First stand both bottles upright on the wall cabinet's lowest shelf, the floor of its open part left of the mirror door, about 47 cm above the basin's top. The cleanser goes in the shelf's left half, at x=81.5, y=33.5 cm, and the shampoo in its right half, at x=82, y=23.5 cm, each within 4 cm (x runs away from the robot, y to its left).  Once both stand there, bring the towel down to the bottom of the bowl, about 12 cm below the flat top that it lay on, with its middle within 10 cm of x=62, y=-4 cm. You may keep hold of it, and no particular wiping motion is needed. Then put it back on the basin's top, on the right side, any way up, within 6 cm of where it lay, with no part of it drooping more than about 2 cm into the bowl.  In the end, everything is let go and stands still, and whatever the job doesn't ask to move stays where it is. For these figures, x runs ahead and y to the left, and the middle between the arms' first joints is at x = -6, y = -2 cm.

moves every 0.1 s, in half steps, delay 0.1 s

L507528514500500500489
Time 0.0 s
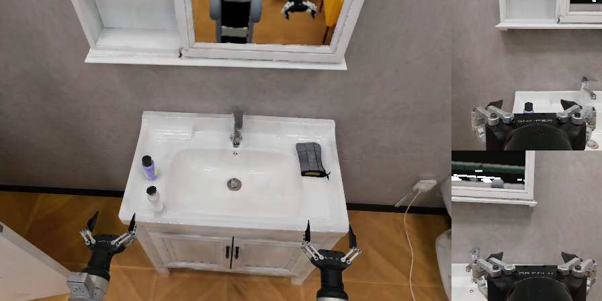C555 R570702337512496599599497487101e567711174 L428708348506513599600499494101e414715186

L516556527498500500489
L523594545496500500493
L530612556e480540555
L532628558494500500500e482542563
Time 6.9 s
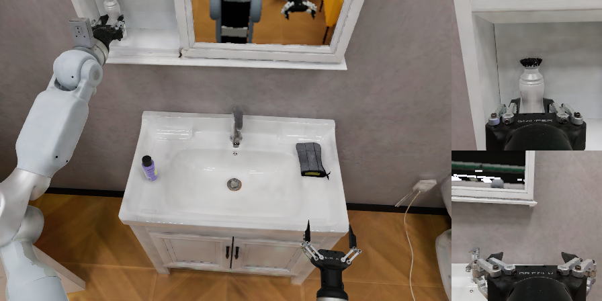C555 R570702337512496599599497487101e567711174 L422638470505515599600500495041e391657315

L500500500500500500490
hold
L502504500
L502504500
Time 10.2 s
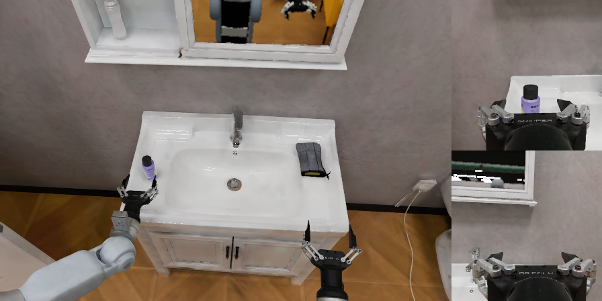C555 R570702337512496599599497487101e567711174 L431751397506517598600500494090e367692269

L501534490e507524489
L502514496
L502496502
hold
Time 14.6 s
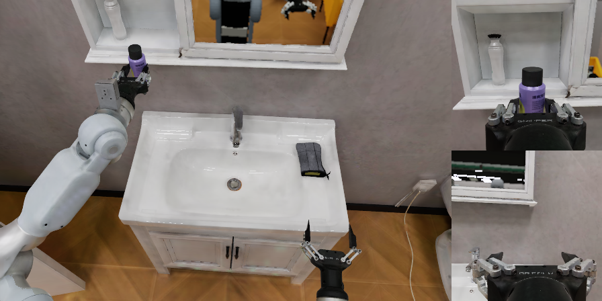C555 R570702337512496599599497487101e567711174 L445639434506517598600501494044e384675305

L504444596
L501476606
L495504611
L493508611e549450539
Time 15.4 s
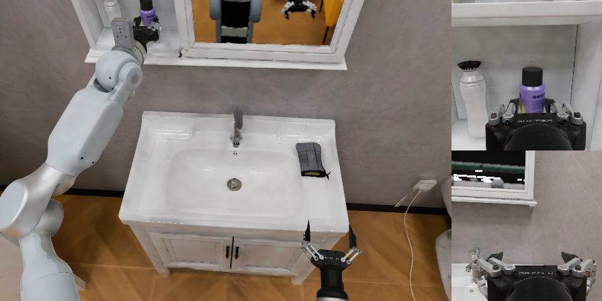C555 R570702337512496599599497487101e567711174 L448638469506518598600501494044e400659320

L493514512
L500516506e494490496
L502510502e494488496
L498508500
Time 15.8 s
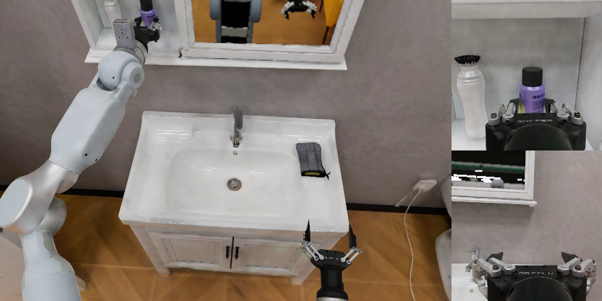C555 R570702337512496599599497487101e567711174 L447639471505516599600500494044e402658321

L498508500
L498508500
L498508500
L498506500
L498506500
L498506500
L498506500
L498506500
R506516524490498501500 L498506500498500500523
R511532545482498501500 L498504500498500500523
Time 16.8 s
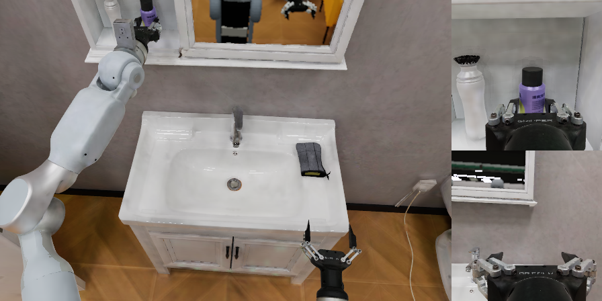C555 R570704339512500599599497488101e569714178 L447640470505517598600500494045e400658320

R517538569476498500500 L496502472498500500520
R519548583468496502500e566566614 L496490444502500500506
R524544591468496502500e575560633 L502484408
R526546592470496498500 L510482383e422508445
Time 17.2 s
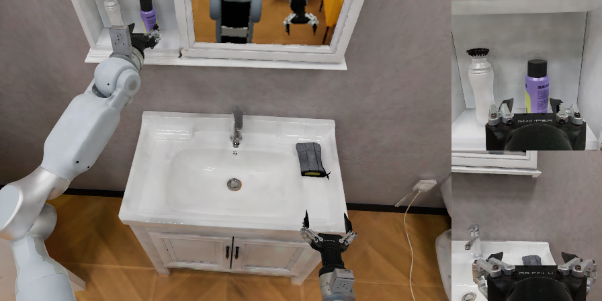C555 R573715354509523597600497492101e581723196 L444642461503519598600501496066e393660315

R524550593470496500500 L512478375e424500439
R524552593466498502500 L512476375504504502500
R524552593466496500500e693394654 L516482403
R528560592464496496500e659380656 L515484429
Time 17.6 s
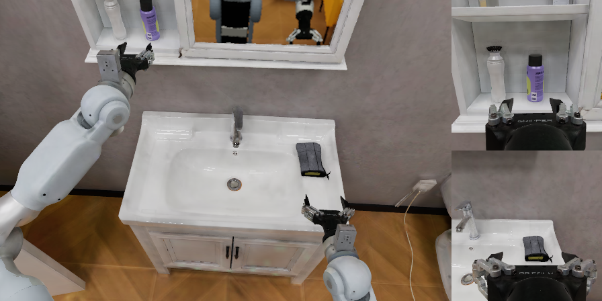C555 R576726371504546589600499496101e603719225 L443641438504518598600501496066e381661305

R534560594464498494500 L510488463
R530558592466496496500 L507488486e487480489
R534554594466496498500 L504490496e491474493
R538556592466498498500e531376640 L502486498
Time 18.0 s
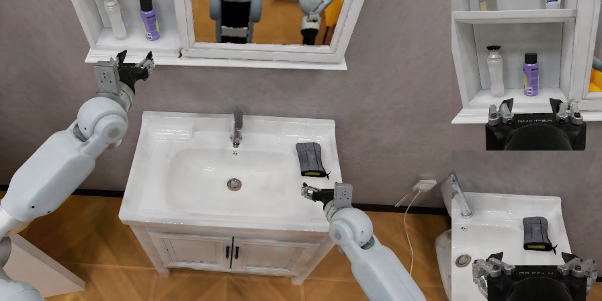C555 R580741391500570571600499501101e622693259 L444640433504518598600502495066e377660302

R540554594466498498500 L504488500
R542552593466500498500 L506488500
R541538577474500496500 L504488498e496480494
R540526560482500493500 L504488498e494476494
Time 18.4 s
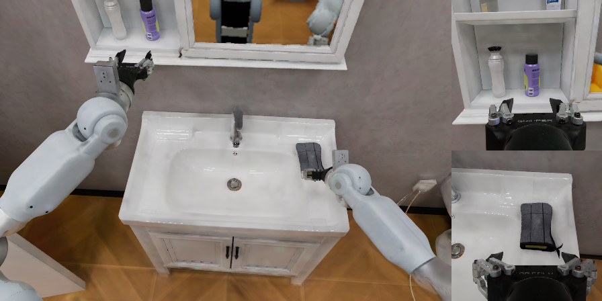C555 R584751407498584554600500503101e622674281 L444641433505518598600501495066e377658301

R530512532492502497500 L502486498
R517502513 L506488500
R506500502 L506488500
L504488500
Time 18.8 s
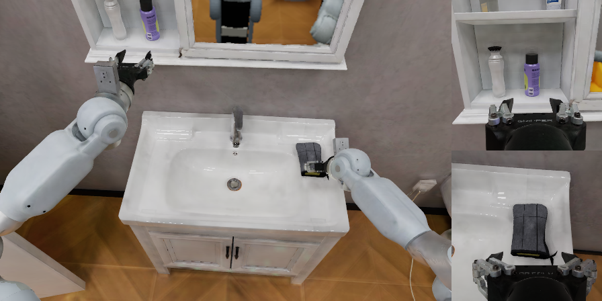C555 R587752409499585552600499503101e619668288 L444641433504518598600502495066e376656301

L504488500
L504488500
L504488500
L504488500
L504490498
L502492500
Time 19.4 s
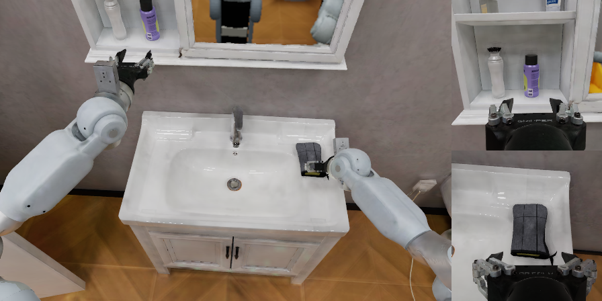C555 R587752410499585552600499503101e619668288 L444640433505518598600501495066e376656301

L502494500
L502496500
hold
L502496500
L502496500
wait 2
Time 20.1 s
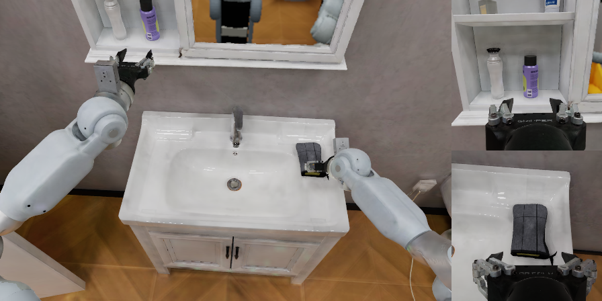C555 R587751410499585552600499503101e619668289 L445639433505517598600501495066e376656301

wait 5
R497514522
R497528546500502500500
R494542563498504498500
R498552568498506498500e434502570
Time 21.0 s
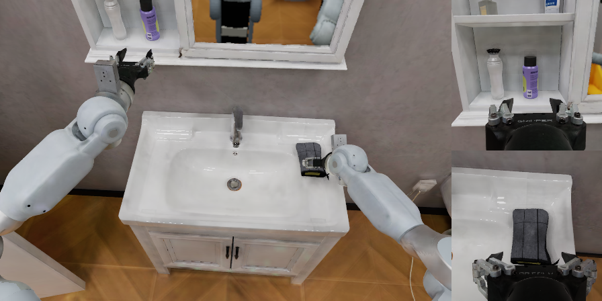C555 R586755418500585553600499502101e613669295 L445639433505517598600501495066e376656301

R502554560e438498564
R513546549
R512542535
R505548522
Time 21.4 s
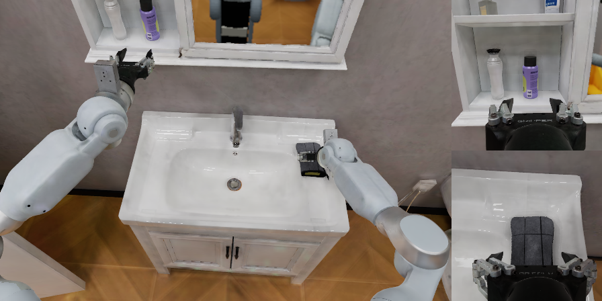C555 R585765429501585553600499500101e601671306 L445639433505517598600501495066e377656301

R503552514
R503548512e462512525
R502532506498502500460e475500518
R506518500500500498460
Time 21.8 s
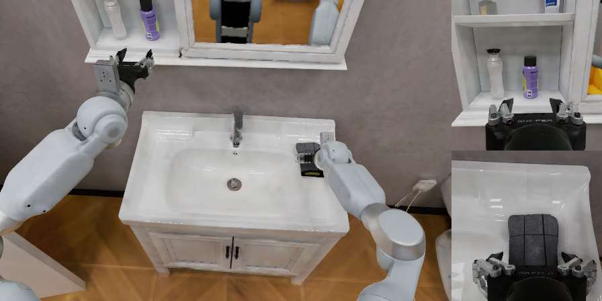C555 R586774430501586552600500499092e596674309 L445639433505517598600501495066e377656301

R502498504502500498460
R500498496498500498460
R500496496498500500460
R500492500500500500460
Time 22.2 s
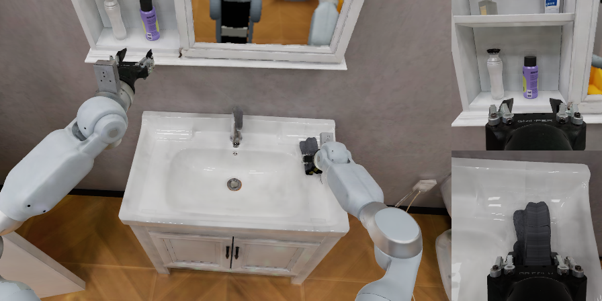C555 R586772431501585552600499499037e595673310 L445639433505517598600501495066e377656301

R500498498500500500460e498484506
R498500498500500500468e496484506
R500500498500498498469
R492502501500498500469
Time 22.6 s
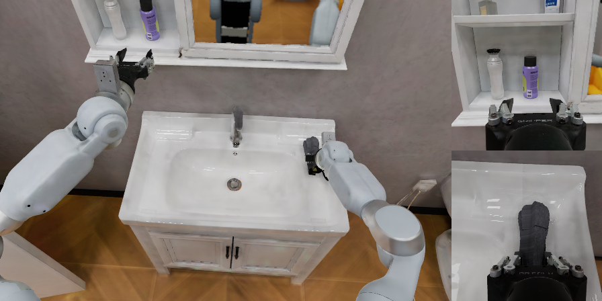C555 R587772431501585552600499499032e596671310 L445639433505517598600501495066e377656301

R494500500500500500469
R496500500
R494500500
R494502500
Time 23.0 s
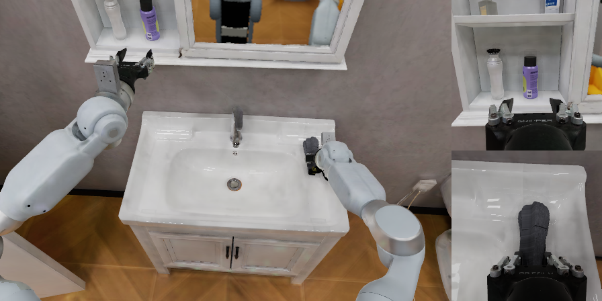C555 R587772431502585552600499499032e596671310 L445639433505517598600501495066e377656301

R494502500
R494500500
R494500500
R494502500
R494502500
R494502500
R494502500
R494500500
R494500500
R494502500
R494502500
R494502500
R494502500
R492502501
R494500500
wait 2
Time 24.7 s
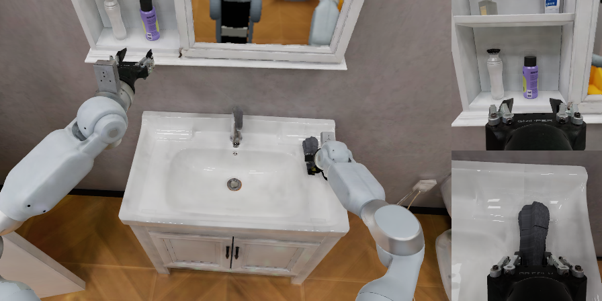C555 R586772431501585552600499499032e597670310 L445639433505517598600501495066e377656301

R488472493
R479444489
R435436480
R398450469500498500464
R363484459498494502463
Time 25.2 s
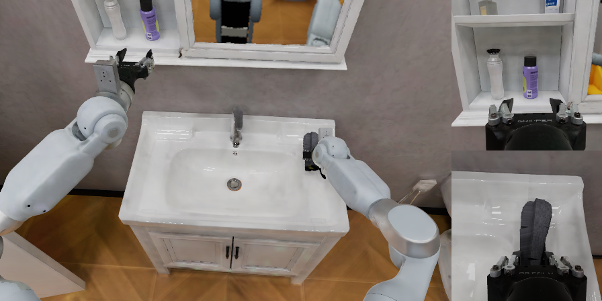C555 R573762426503585552600498498034e599666309 L445639433505517598600501495066e377656301

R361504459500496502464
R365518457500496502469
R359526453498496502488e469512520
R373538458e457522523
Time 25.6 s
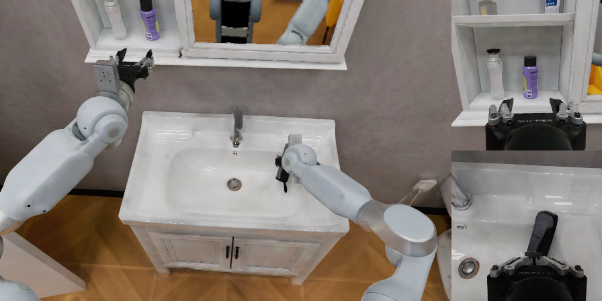C555 R550763419502585553600499498000e598667310 L445639433505517598600501495066e377656301

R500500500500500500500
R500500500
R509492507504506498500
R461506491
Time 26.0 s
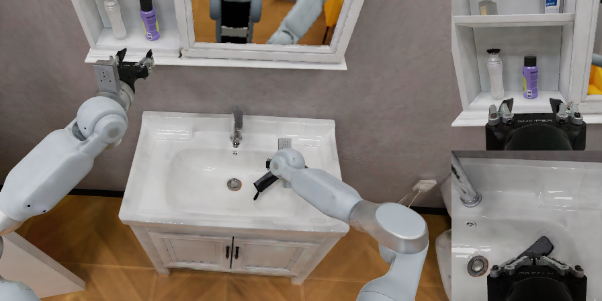C555 R543764418502585553600499498000e595668311 L445639433505517598600501495066e377656301

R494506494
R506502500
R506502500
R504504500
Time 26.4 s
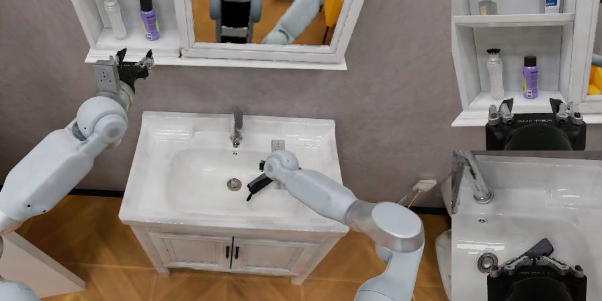C555 R543765418501585553600499498000e594668312 L445639433505517598600501495066e377656301

R504504500
R504502498
R502502498
R502504498
R491510491500516500540
R481518481500532504540
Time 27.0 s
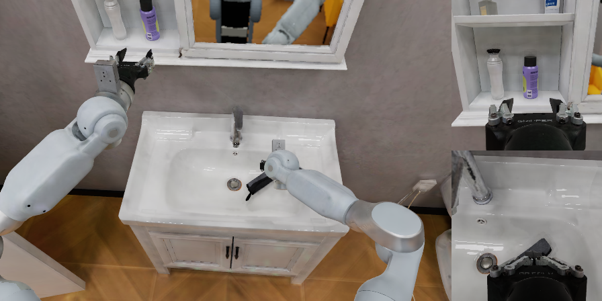C555 R545765418505584553600499492008e593669312 L445639433505517598600501495066e377656301

R460526475500534506540
R464526476500534506540
R466524476500536506540
R470522478500536504538
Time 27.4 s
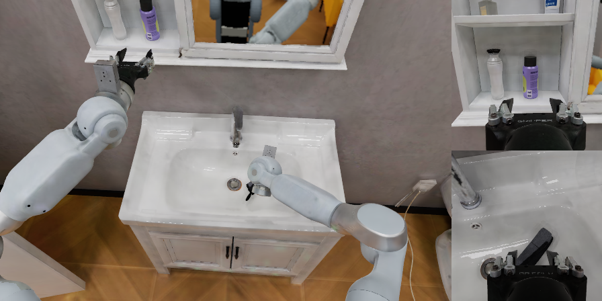C555 R538769414516584552594503466067e586675314 L445639433505517598600501495066e377656301

R468524478500536504523
R470524478500536506510e452546505
R470524478500536506500e450546503
R472526478500538506500
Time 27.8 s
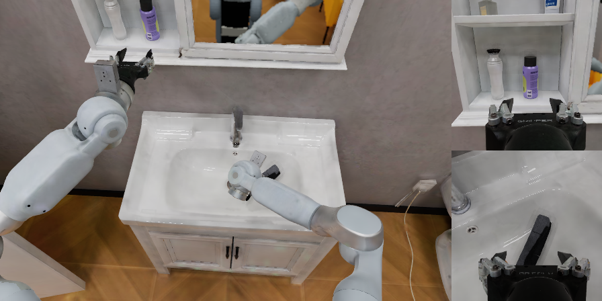C555 R531773410527584546579507440090e575683317 L445639433505517598600501495066e377656301

R473524480500536506500
R475522480500536504500
R487514487500520502500
R496508494
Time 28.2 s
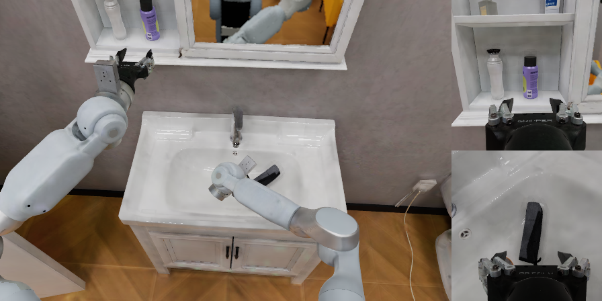C555 R526776407533585541567510426090e567687318 L445639433505517598600501495066e377656301

R506504500
R504502500
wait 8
R517514517500502500496
R534526536500504500500
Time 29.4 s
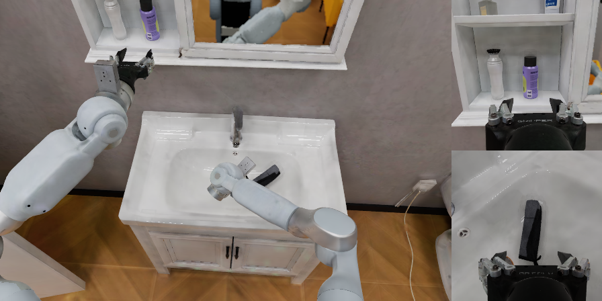C555 R527777408533585541567510426089e566688318 L445639433505517598600501495066e377656301

R553536549498506500500
R556538552498506500500
R549540541500506498492
R536542526500506498492
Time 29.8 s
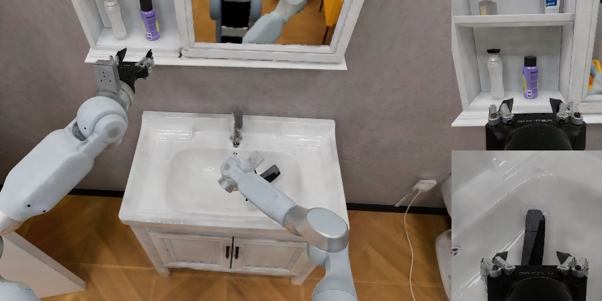C555 R537785418534585540564510424085e560690317 L445639433505517598600501495066e377656301

R521546515500504498494
R517546511
R516544507
R516542505
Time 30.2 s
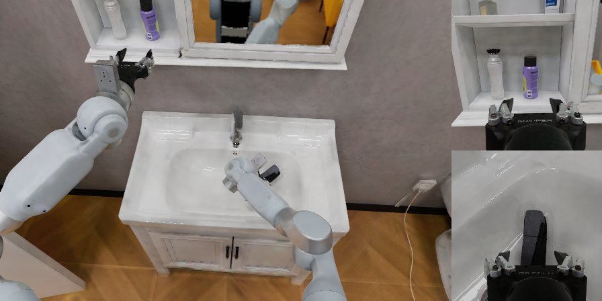C555 R540795421534585540564510424079e552694317 L445639433505517598600501495066e377656301

R512522503500500498460
R508506499500500498460
R502498502500500500460
R500496502500500500460
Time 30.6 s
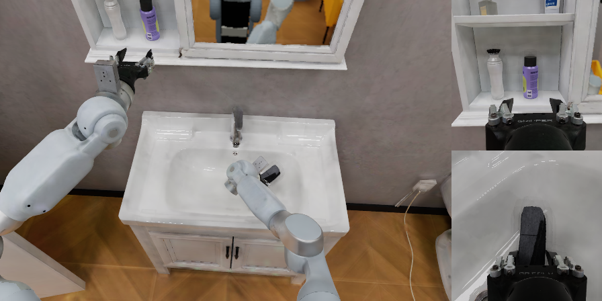C555 R540797421534585539564509424040e549695316 L445639433505517598600501495066e377656301

R502496502500500500461
R502496502500500500465
R502496502500500500465
R500496502502500500465
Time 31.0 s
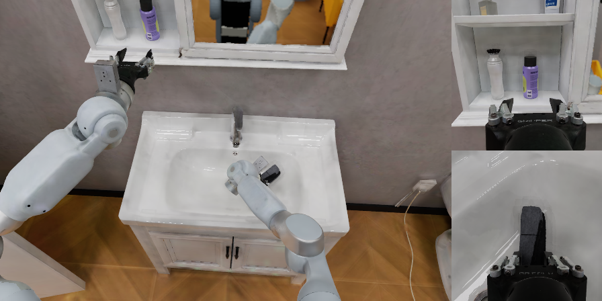C555 R541797420534585539564510424036e550695316 L445639433505517598600501495066e377656301

R500496504
R500496502e494504498
hold
hold
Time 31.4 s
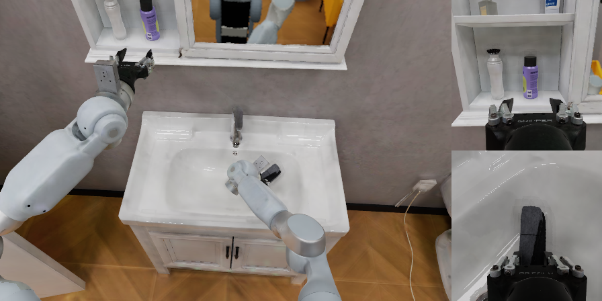C555 R541797421534585540564510424035e551695316 L445639433505517598600501495066e377656301

hold
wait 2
R492484497494486500490
R484468493490472501490
R470464494492466503490
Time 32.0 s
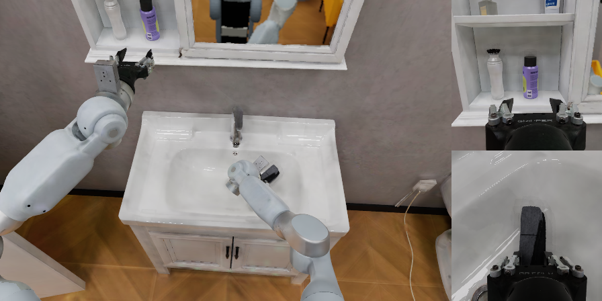C555 R540794419529587539572506431035e557694316 L445639433505517598600501495066e377656301

R453472491492464503490
R447490485492464503490
R451496487492466503490
R455502485490466501490
